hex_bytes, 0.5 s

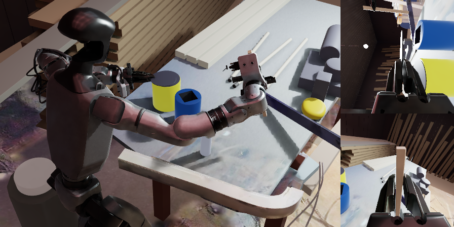R 234 654 971, 12 2 99, 94 -31 -11, 11. L -65 788 1103, 100 1 -7, -1 100 -2, 2. Camera 957, 0 65 76, 100 0 0

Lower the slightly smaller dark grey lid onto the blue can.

800800800800800800FFF8588149758108297FDFFF
